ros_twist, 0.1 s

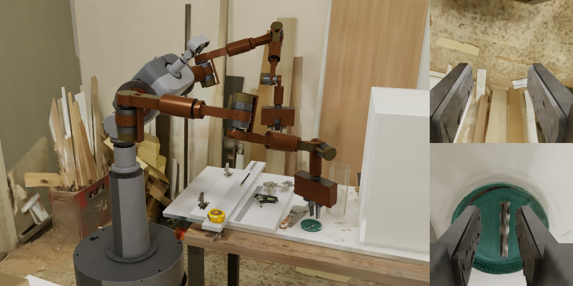R 902 -216 46, 5 9 -99, 86 -51 0, 18. L 660 313 142, 0 0 -100, -98 -20 1, 29. Base. Camera 995 -1766 877, -28 90 -34, 96 30 0

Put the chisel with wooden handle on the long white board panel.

right_twist: {linear: {x: -0.094, y: 0.036, z: 0.125}, angular: {x: -0.11, y: 0.03, z: 0.37}}
right_gripper: {position: 0.018}
left_twist: {linear: {x: 0.000, y: 0.000, z: 0.000}, angular: {x: 0.00, y: 0.00, z: 0.00}}
left_gripper: {position: 0.028}
cmd_vel: {linear: {x: 0.000, y: 0.000}, angular: {z: 0.00}}
